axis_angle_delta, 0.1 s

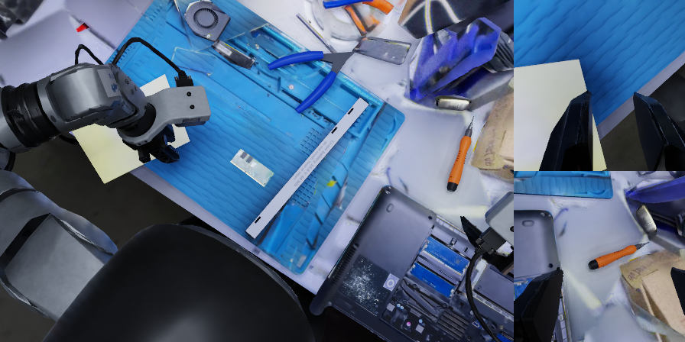R 321 -210 130, 39 57 -73, 92 -16 37, 79. L 155 192 58, 1 -32 -95, -64 -73 24, 30. Camera 104 9 752, 13 9 -99, 55 -83 0

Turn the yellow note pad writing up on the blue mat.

right rotation: -0.22 0.73 -0.64 0.1; gripper: 7.9
left position: 0.1 0.7 0.4; rotation: -0.25 -0.31 0.92 12.6; gripper: 3.0
